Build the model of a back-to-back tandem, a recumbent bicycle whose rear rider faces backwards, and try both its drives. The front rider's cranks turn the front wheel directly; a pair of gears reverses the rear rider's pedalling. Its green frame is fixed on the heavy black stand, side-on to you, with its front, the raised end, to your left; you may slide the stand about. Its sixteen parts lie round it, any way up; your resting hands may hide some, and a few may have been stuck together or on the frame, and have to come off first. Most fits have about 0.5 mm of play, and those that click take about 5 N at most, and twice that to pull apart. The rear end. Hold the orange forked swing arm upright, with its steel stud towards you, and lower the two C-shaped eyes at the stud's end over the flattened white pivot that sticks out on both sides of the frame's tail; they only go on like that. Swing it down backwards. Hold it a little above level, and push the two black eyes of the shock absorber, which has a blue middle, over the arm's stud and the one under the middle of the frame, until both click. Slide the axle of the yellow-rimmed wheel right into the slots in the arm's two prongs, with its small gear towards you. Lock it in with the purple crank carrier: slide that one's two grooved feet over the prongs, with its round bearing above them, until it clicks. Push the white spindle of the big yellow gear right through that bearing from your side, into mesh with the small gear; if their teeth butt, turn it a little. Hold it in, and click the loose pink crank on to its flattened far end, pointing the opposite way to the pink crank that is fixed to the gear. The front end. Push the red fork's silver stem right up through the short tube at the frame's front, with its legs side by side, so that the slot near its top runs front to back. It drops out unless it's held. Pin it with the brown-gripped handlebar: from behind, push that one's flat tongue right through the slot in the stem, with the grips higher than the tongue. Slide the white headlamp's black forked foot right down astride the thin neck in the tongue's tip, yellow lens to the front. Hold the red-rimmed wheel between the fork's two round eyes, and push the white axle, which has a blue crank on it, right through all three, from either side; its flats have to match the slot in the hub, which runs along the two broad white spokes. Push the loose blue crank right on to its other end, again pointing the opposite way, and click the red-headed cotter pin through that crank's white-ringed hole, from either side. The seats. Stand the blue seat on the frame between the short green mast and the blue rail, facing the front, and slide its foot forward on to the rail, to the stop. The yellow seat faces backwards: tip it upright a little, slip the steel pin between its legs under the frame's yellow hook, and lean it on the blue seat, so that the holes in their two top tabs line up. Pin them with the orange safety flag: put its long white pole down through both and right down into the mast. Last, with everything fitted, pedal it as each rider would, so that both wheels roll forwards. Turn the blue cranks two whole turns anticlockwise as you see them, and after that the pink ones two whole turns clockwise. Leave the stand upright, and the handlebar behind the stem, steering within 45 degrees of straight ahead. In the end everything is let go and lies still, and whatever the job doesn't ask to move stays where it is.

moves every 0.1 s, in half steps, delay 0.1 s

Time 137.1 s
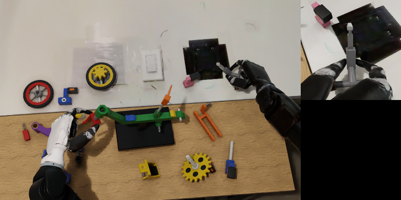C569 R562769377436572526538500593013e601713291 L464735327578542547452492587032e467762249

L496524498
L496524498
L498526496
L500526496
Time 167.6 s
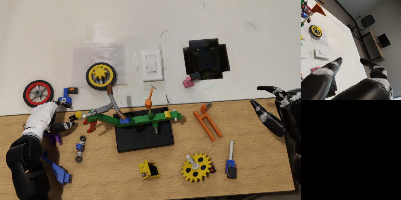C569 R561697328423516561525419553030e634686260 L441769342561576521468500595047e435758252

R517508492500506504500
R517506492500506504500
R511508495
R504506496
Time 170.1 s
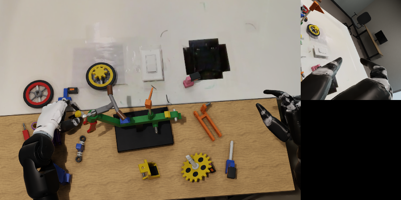C569 R564698327425514564529420552030e636690257 L447775345562575522467499595021e440759252

L500502498498500500485
L500500500498500500485
L500500500
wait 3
R482494494505492488500 L500474500
R467486489512484477500 L500446500
R463482488517482471505 L498428502514508503490
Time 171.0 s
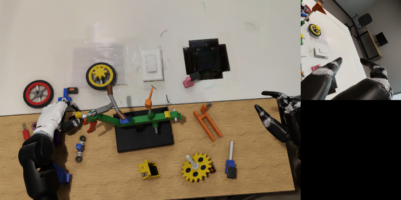C569 R562697326423516562524417551030e636689257 L447773344562576521468501595021e440759252

R463480490521482472505e500500500 L498420504528516507490
R465486493521484472506e500508502 L495428491529520507490
R467492493521486474505 L491432485529520507490
R467502493521486474505 L488434475532518503490
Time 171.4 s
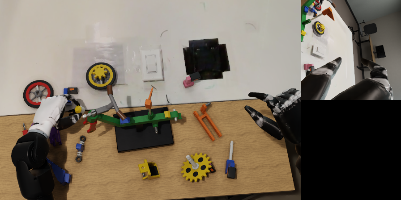C569 R554693323420525555497407537033e636688258 L450757343563574526482482597021e436758252

R466498495522486476505 L485438464534516499490
R466496497524488478505 L484446454533512495490
R468500497526490480500e492516517 L483450448529508491490e463512446
R478500498517492488500e495518512 L485468462519504494490e462508454
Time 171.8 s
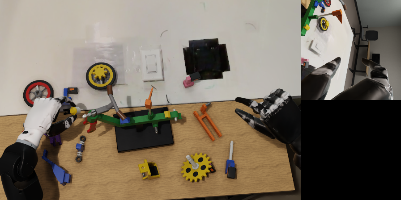C569 R548694321420529553480404521036e635688260 L449745336568565534490462592021e432759248

R480504498517494490505 L486474458518500496490
R476512494521492486505 L495462449527502492490
R480510496515494489500 L496470455521502492490
R482510494519494490505 L502474454523500494490e489514445
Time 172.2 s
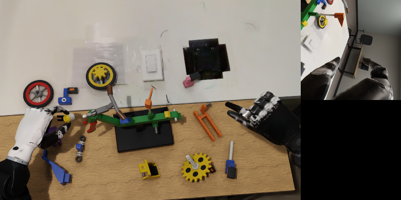C569 R543694319420528553470405505038e633691263 L446737327571555543490447584021e428762237

R477510488529492487505 L511464447531498493490e492516435
R483508492519494492500e493528507 L512482459520500498490
R483508488519494494505e496534504 L520486462520502500490
R482520478527494490505 L536474457530504499490
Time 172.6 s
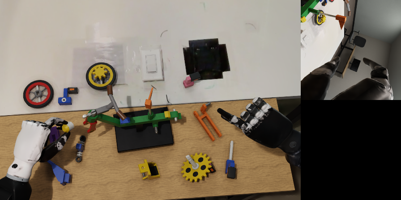C569 R540694317419524554463408487040e632693264 L448731320572545552488434574021e428764229

R487522485515496493500 L529478469522504498490e490502461
R487516485514496495505 L533486473518504498490e481500462
R482516474525492490505 L543482466526504504490
R484514478517494494500e496532498 L537486471520504502490
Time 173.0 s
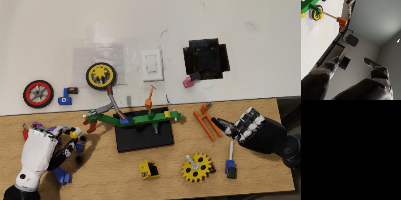C569 R537698312419520555457415468043e631698264 L456725314573534559490420559021e429766223

R484512480517496494500e496538496 L547484474520506498490e502502482
R480520474521494492500 L555476475526506498490e500502484
R484520478515494493500 L551484475520508502490
R484514482517494494500 L550482479520506500490
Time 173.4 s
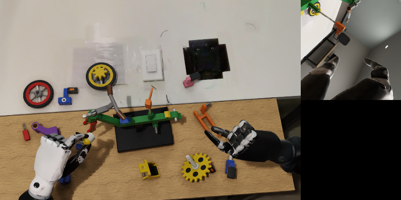C569 R534700308418516554455423455043e631703264 L466722309575525561492412547021e431767221

R480512480523494492500e492532501 L558474479526506498490e514504501
R480512480521496492500e492538499 L560474480524508496490e504500504
R482514482516496496500 L560476484520506498490
R480516482519496494500 L561472490522502498490
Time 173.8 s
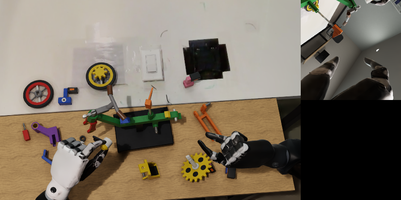C569 R530703304417513554452435441043e629707265 L476718305577516562494405532021e435768222

R477512484521496494500 L567464490525504494490e528504525
R477508488522496496500e486536505 L571460495523504492490e523500532
R477506490524498496500e481542506 L570464501519500494490
R477510492520498496500 L566462502517500494490
